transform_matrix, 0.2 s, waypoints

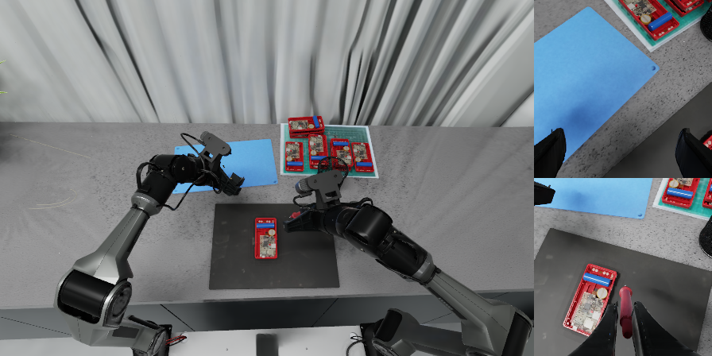R 232 -90 201, 57 30 -76, 35 -93 -10, 8. L 373 104 146, 52 -45 -73, -63 -78 3, 80. Camera -95 18 821, 56 -2 -83, -1 -100 2
right matrix: 0.740 0.355 0.571 0.232 0.213 -0.929 0.301 -0.090 0.638 -0.101 -0.764 0.201; gripper: 0.008
left matrix: 0.578 -0.630 0.519 0.373 -0.440 -0.776 -0.452 0.104 0.688 0.033 -0.725 0.146; gripper: 0.080

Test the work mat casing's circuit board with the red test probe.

right matrix: 0.708 0.345 0.616 0.253 0.185 -0.933 0.310 -0.110 0.682 -0.105 -0.724 0.224; gripper: 0.000
left matrix: 0.577 -0.631 0.519 0.373 -0.440 -0.775 -0.454 0.104 0.688 0.034 -0.725 0.146; gripper: 0.079
